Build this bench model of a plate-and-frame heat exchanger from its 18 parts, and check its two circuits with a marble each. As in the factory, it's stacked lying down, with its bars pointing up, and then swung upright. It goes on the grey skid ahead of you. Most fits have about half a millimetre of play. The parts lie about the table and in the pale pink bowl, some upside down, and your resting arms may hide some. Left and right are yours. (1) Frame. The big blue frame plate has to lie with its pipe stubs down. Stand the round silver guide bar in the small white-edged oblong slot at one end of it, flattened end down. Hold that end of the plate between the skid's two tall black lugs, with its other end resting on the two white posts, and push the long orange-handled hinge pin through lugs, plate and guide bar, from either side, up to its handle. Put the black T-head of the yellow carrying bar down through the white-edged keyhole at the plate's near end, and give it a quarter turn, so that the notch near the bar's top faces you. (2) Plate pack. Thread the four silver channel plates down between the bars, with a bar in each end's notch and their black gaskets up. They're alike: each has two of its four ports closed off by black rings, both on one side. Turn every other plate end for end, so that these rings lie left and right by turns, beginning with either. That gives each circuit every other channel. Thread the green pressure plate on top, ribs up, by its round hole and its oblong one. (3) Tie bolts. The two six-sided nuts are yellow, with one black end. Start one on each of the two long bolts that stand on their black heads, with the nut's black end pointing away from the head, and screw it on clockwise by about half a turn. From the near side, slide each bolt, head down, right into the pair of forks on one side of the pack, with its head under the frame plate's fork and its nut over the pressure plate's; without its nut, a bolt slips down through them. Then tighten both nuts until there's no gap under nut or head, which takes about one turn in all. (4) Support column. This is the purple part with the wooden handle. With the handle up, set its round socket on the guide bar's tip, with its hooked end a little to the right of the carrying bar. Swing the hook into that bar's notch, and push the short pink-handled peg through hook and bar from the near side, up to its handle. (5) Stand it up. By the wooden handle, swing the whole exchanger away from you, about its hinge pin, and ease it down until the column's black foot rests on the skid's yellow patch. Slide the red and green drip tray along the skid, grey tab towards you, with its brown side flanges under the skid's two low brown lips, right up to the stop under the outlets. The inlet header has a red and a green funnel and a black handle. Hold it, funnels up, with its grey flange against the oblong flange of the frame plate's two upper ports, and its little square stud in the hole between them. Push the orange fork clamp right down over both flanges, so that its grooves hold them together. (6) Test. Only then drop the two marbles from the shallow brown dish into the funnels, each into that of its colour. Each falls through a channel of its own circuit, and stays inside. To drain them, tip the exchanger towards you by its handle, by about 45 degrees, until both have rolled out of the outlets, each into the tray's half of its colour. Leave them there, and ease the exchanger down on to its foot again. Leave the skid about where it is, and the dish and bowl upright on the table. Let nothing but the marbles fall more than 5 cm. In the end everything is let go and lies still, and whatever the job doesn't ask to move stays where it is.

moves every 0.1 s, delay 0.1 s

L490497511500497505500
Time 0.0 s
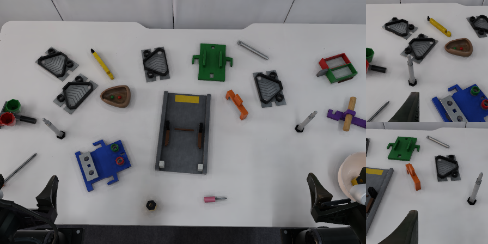C567 R574641285490551586599503510099 L426641282504551586600496498099

L479494521501493509500
L473490532502493514500
L472489537503494517500
L476490534502495516500
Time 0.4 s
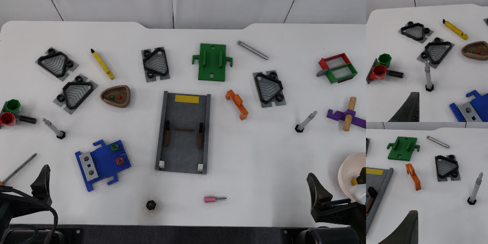C567 R574641285490551586599503510099 L419639289492550586599509504099

L480490536502498517500
L481490538502499519500
L485492531502500516500
L489493534503503517500
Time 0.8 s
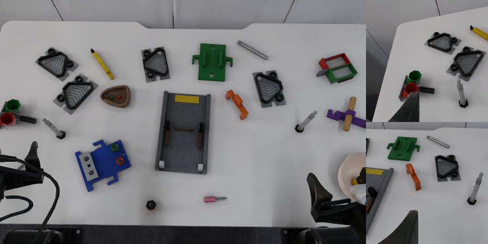C567 R574641285490551586599503510099 L413636300481547586596528506099

L491494538502505520500
L495498543501508523500
L499500545500511523500
L506506543499513521500
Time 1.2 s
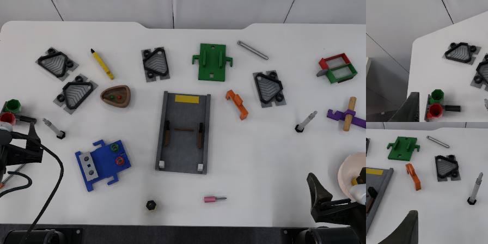C567 R574641285490551586599503510099 L411635312477542588587549500099

L510511542498515520500
L515518538497517518500
L518523535496519515500
L514517523497513509500
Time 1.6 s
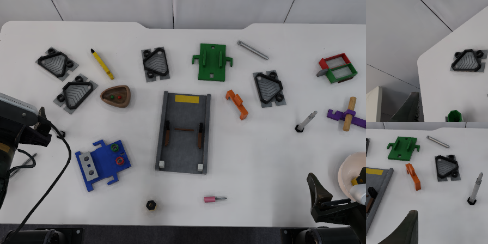C567 R574641285490551586599503510099 L414640325484541590574565483099

L515521519496514508500
L516527518494515507500
L514524515494513506500
L515528512493514504500
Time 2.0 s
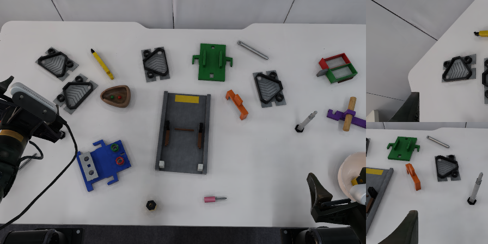C567 R574641285490551586599503510099 L419648331493546588564570468099

L516534510491515503500
L515530508492514501500
L517534503490515500500
L518538500489515499500
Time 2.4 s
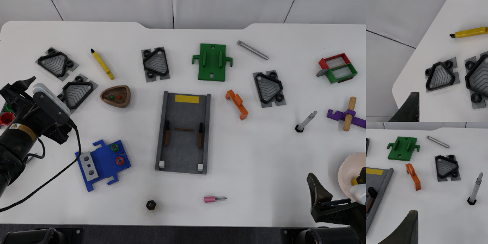C567 R574641285490551586599503510099 L423658334505554584554569453099

L516535499490513498500
L516537495490512496500
L516538492489513496500
L514535491490512496500
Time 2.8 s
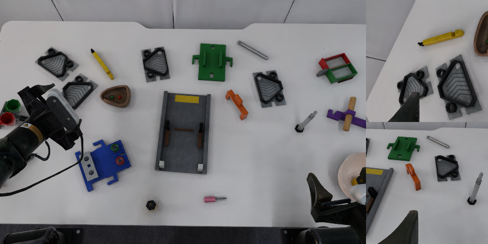C567 R574641285490551586599503510099 L428669334518563576549561438099

L515535488489512495500
L516537484487512493500
L514532484488510493500
L514532480487510491500
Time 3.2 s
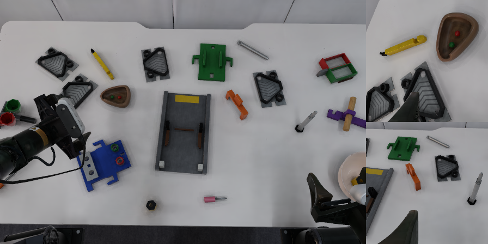C567 R574641285490551586599503510099 L433680330531570564542550425099

L515533476486509489500
L513527479489507490500
L514525475488507488500
L514526471487508486500
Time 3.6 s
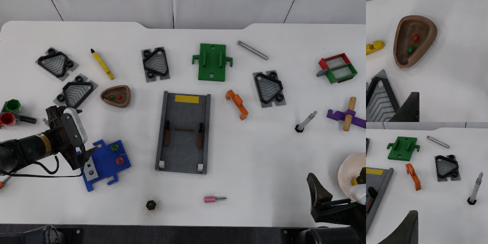C567 R574641285490551586599503510099 L436689324543574552540536416099

L512519477489506489500
L513517474489505487500
L513515474488504485500
L511513477490503486500
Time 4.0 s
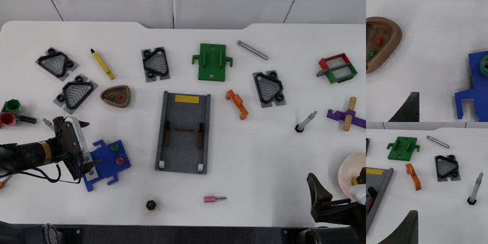C567 R574641285490551586599503510099 L439696316556573540539520410099

L511511478490501486500
L510509480491499485500
L509508481491498486500
L510507488494499490500
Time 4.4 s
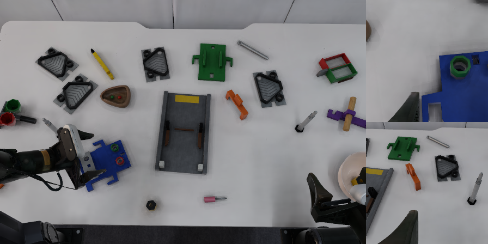C567 R574641285490551586599503510099 L441699311565568533541505409099

L510506495497499494500
L510506498498499496500
L510506500499499496500
L510506501499499497500
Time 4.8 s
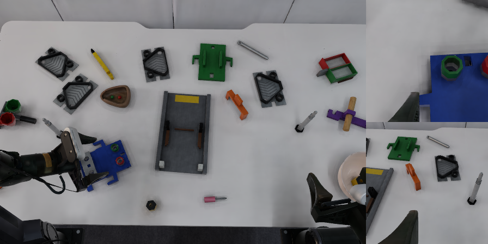C567 R574641285490551586599503510099 L443702310568566532542501409099

L510506501499499497500
L509505501499498497500
L507503500499499497500
L505500499
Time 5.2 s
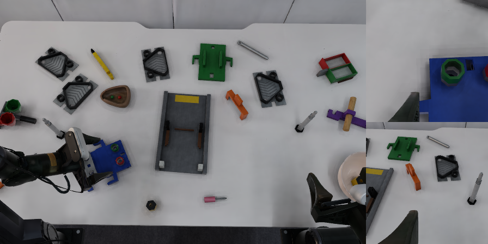C567 R574641285490551586599503510099 L445704311568566532543500410099

L505499498
L504499499
L504499499
L503499499
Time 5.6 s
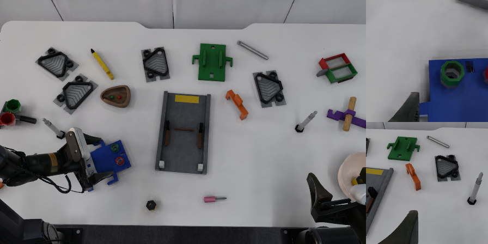C567 R574641285490551586599503510099 L446704311569565532542500409099

L502500499
hold
hold
hold
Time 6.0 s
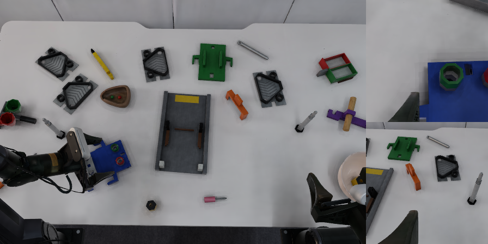C567 R574641285490551586599503510099 L446704311569564532543499410099

hold
L508506503
L514511506500499500500
L514511506
L511510508
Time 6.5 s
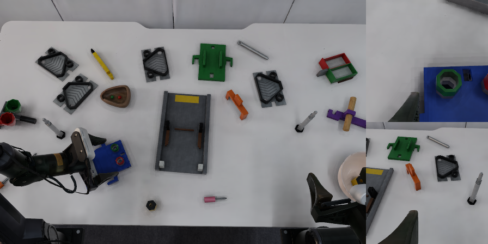C567 R574641285490551586599503510099 L450706312570564532543498410099

L510509507
L509509506
L506506506
L504505507
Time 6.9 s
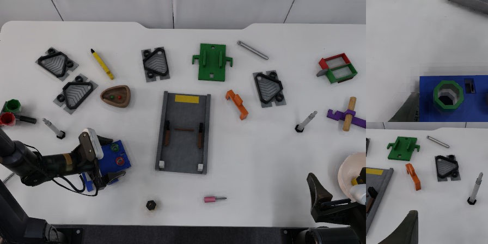C567 R574641285490551586599503510099 L453709312569565531544497410099

L504504508
L504505509
L504506508
L504507507
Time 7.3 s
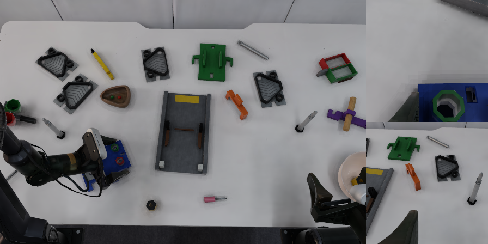C567 R574641285490551586599503510099 L455710313570563532543498410099

L502506505
L499506504
L498506502
L497506502
